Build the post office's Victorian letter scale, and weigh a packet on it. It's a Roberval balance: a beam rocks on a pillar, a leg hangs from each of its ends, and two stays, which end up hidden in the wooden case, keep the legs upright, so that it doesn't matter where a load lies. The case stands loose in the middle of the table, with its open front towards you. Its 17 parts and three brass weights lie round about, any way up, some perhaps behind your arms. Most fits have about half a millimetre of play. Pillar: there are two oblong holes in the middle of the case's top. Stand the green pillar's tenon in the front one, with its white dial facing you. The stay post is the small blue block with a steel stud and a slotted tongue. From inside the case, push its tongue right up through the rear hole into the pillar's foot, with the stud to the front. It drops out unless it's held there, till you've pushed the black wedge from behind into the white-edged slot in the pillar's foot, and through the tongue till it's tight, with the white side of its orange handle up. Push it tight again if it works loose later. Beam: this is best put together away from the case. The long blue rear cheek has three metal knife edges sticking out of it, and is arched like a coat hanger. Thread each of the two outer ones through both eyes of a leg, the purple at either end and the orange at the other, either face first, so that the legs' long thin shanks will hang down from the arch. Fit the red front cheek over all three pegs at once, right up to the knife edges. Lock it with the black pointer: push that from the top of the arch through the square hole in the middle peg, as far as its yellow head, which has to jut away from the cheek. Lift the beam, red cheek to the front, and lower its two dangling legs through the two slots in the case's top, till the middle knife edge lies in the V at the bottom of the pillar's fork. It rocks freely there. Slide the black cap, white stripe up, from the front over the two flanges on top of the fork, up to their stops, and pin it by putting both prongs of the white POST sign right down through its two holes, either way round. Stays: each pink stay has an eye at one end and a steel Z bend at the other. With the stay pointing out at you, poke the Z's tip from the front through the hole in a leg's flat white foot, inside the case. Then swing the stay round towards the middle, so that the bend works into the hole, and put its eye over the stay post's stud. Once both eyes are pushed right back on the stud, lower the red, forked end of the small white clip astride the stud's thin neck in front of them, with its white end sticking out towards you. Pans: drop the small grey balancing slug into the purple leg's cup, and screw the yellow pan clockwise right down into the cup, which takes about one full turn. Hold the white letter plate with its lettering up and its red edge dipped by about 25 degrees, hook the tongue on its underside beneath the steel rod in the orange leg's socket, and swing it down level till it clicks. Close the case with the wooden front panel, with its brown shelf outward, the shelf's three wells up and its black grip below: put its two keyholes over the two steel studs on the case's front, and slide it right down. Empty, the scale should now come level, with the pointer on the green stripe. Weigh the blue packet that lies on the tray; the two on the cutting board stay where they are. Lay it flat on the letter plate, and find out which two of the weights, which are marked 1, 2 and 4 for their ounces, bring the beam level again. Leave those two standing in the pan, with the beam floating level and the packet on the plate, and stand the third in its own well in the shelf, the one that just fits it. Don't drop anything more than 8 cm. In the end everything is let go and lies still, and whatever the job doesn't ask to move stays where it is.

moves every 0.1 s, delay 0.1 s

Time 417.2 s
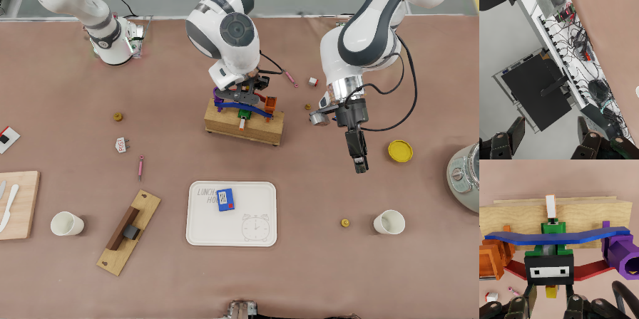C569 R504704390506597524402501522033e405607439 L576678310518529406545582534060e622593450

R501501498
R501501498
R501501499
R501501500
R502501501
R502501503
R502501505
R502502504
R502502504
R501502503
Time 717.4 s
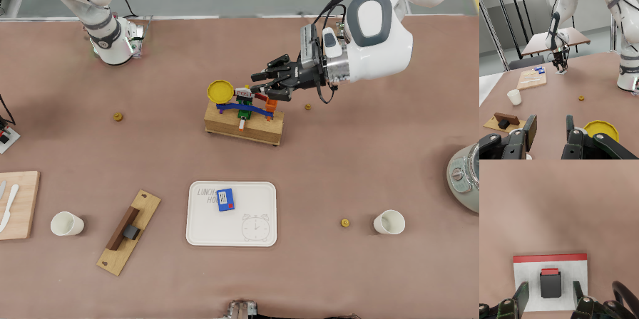C569 R272755370500600499558501581051e341611424 L506663366406534501507516598034e624591458

R497505500
R497504499
R497503499 L499502499
R498503499 L499502499
R498503499 L500502499
R498503499
R498503499
R497503499
R497503499
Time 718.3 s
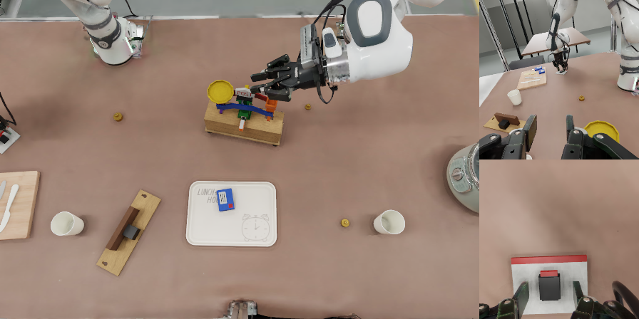C569 R272756371500600499558501581051e341611424 L506663366406534501507516598034e624592458

R498502499
R498501498
R498501498
R498500498
R498500498
R498500498
R498500498
R498500498
R498500498
R498500498
R498501498
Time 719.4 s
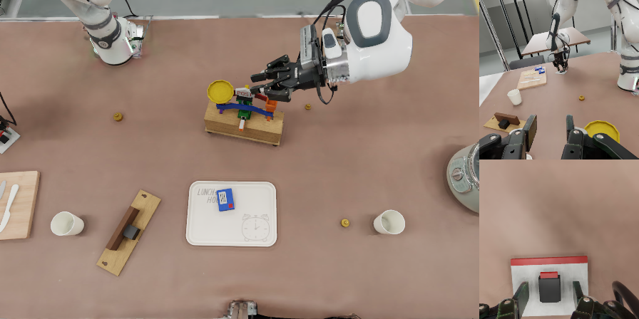C569 R271756370499600499558501581051e340611423 L506663366406534501507516598034e624592457

hold
hold
hold
hold
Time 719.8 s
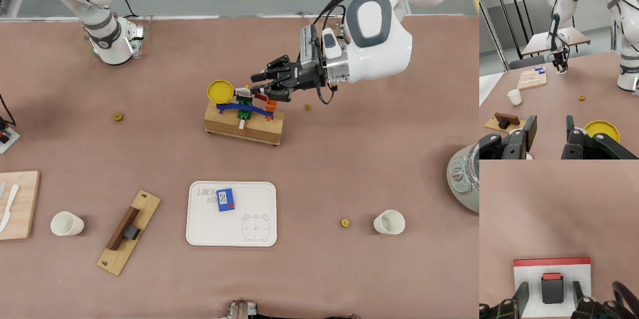C569 R271757370499600500558501581051e340612423 L506663366406534501507516598034e624592457

hold
R502500501
R502500501
R502500501
R502500502
R502500502
R501500502
R501500502
R502500502
R502500501
R502500501
R502500501
R501500502
R501500502
R501500502
R501500502
R502500501501499500460
R502500501501499500460
R501500501501499500460
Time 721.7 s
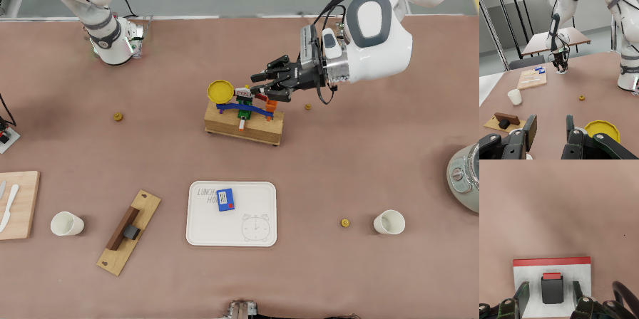C569 R271757370500600500558501581035e340612423 L506663366406534501506516598034e624592457

R501499501500499500464
R501500502501499500475
R501500502501499500475
R501500502501500500475
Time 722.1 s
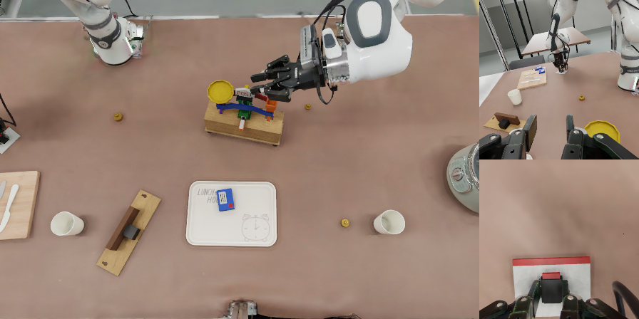C569 R271757370500600500558500581025e340612423 L506663366406534501506516598034e624592457

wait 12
R501494501 L490503500500500500540
R501489501 L481507500500500500540
R501482501 L471510499500500500540
R502476500 L465512498500500500537
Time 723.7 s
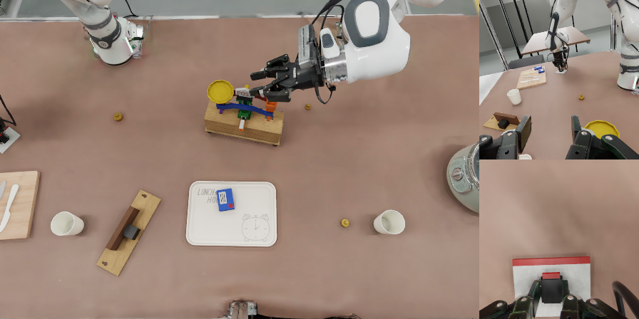C569 R271757371501600501558499582025e341611423 L504664366406535501507516598060e623592456

R513470498500501498490 L467510496500500501525
R525465497500502495490 L472508495500500501512
R542462497502503491490 L482504494
R555461498503504488490 L489501494
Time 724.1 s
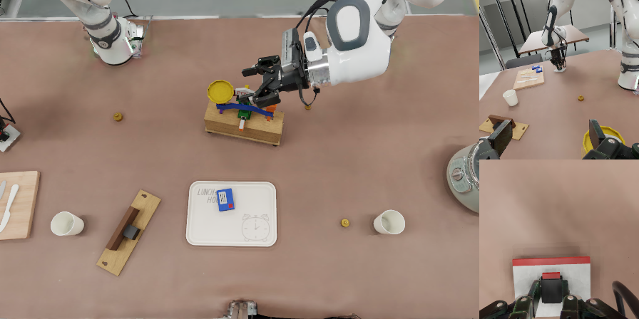C569 R277751371506600504558493581025e343609426 L496668367407536502508516598084e619593453

R565460499504505486490 L494498495
R571460500505506485490 L496497497
R575460499505506484490 L496497498
R577461498504506483490 L496497498
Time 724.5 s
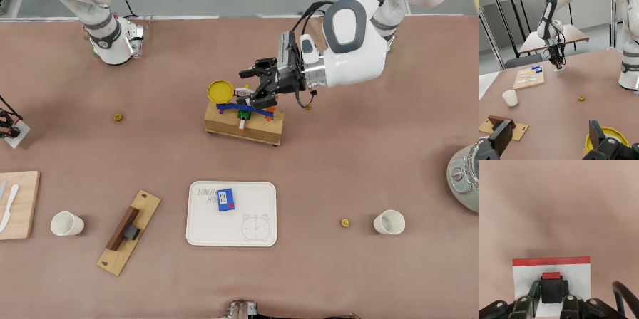C569 R294743371521597511560478577025e347604430 L495668366407536502508516598084e618593452

R578462497503507483490 L496498498
R579462495503508482490 L496498498
R580462495503508482490 L496498498
R580462494503508482490 L496498498
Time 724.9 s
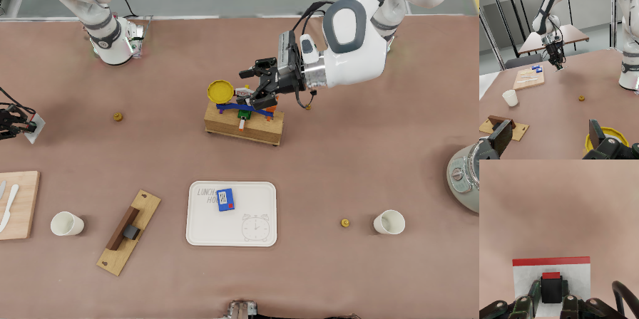C569 R317733372539590519558460571025e351601435 L495668366407536502508516598084e618593452

R580463493503508482490 L496498498
R579463493503508482490 L497498498
R579463493503509482490 L498499499
R579463494503509482490
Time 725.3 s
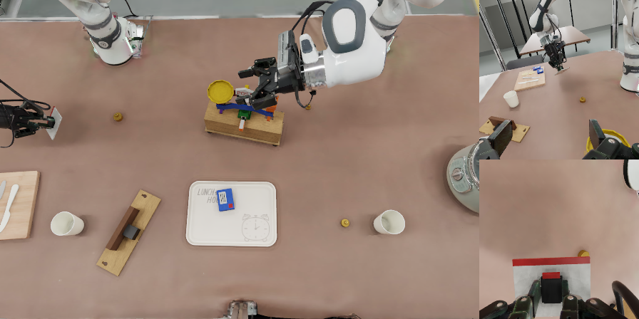C569 R340724371557579523553444564025e354599437 L494667366406535501507516598084e618593451

R579462494503509482490
R579462495503509482490
R578462494504509483490
R578462495504509483490
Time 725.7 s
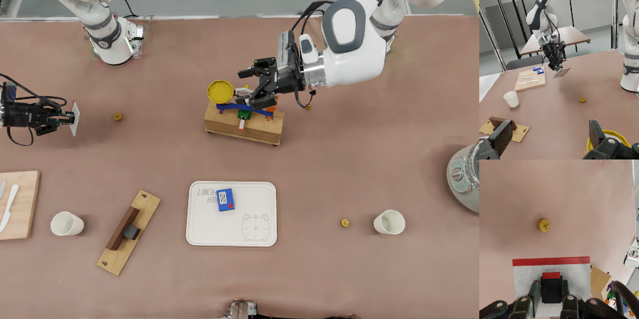C569 R363714371572565525544430556025e356598439 L494667366406534501507516598084e618593451

R578462495504509483490
R578462495504509482490
R577462495505510482490
R577463495505510482490
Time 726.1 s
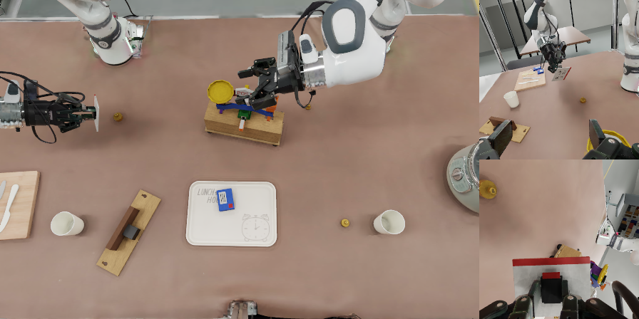C569 R386705370584548525532418548025e359597440 L494667366406534501507516598084e618593451

R576463495505510483490
R576463496505510483490
R576462496506510483490
R575461497506510483490
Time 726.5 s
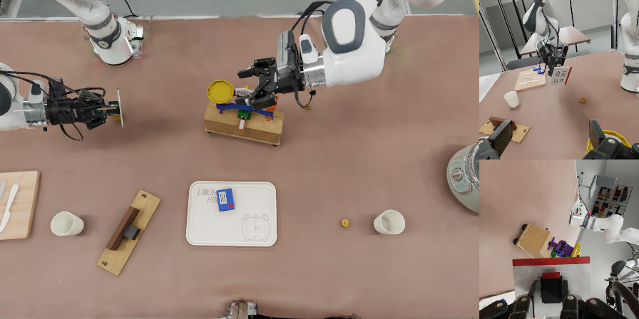C569 R409696369593529522519410539025e362596441 L494667366406534501507516598084e618593451

R574462497506510483490
R573462496506510483490
R573462496507510483490
R572463496507510483490
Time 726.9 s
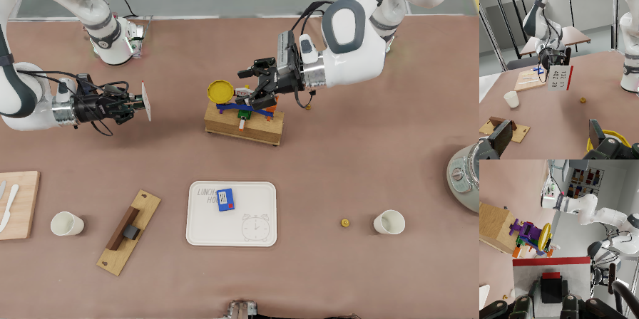C569 R433686369598509518503405531025e367596441 L494667366406534501507516598084e618593451

R571464496507510483490
R571465496508510483490
R566467495508509484490
R562470494508509484490
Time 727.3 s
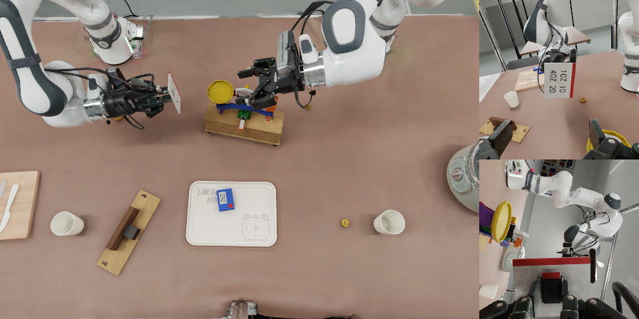C569 R458674370598487511484404523025e372596441 L494667366406534501507516598084e618593451

R554475492507508486490
R548480490506508487490
R539485488506507489490
R534488486505507491490
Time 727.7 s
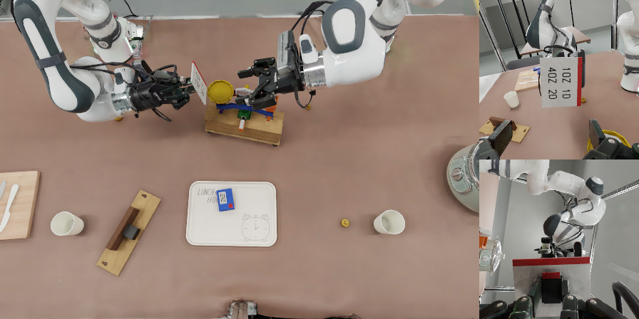C569 R473667371596474507473405519025e376597441 L494667366406534501507516598084e618593451

R526491485503506493490
R521492485502506494490
R513495485501505496490
R508498486501505498490
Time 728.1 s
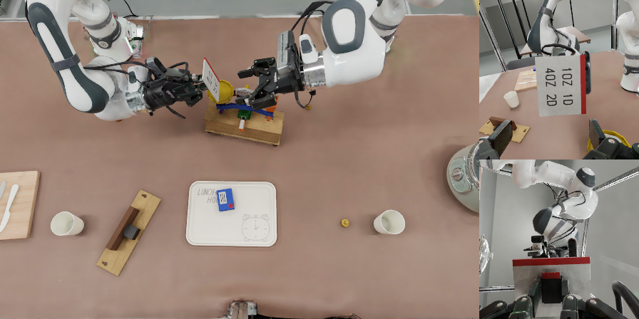C569 R480664371594467504467407516025e378598439 L494667366406534501507516598084e618593451

R504499486500505499490
R503500486500505499490
R503499487500505499490
R503500487500505499490
R503500487500505499490
R503500487500505499490
R503500487500505499490
R503500487500505499490
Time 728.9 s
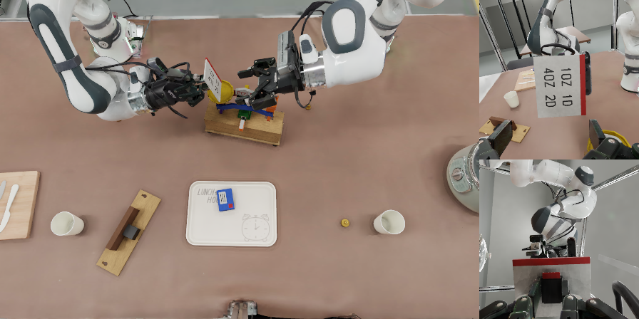C569 R481663370594466503466407515025e379598439 L494667366406534501507516598084e618593451

R503501490500504500490
R503502493
R502502496
R501502497
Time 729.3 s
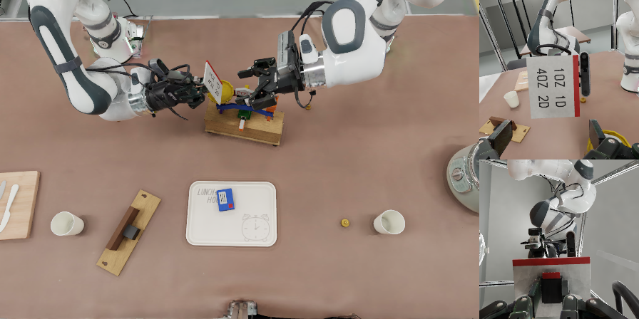C569 R481663368594465500465407516025e379598438 L494667366406534501507516598084e618593451

R501502497
R501501498
hold
hold
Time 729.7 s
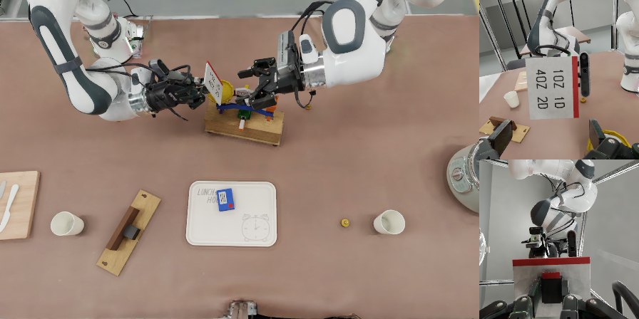C569 R482663367594466500466407516025e379598438 L494667366406534501507516598084e617593451

L494496501501499500500
L489492502
L484489502
L481487502503499500500
L480487502504498499500
L479487502504498499500
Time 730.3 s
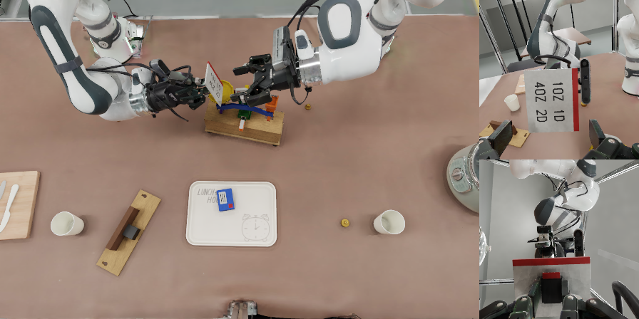C569 R482663367594466500466407516025e379598438 L491664366406534501507517598084e617593451

L481493502503499499500
L483499501
L486504500
L488506499
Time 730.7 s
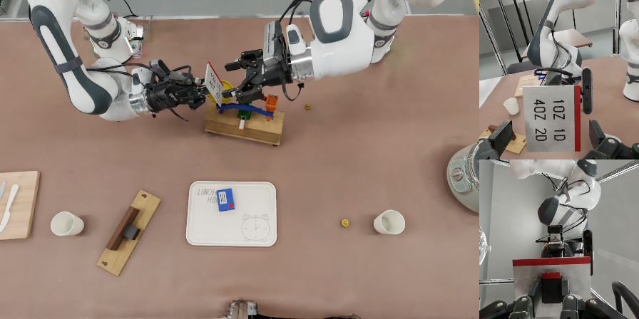C569 R482664367594466500467407517025e379598438 L486661367406533500506516599084e615594451

L488505499
L488503500
L489502500
L491501500
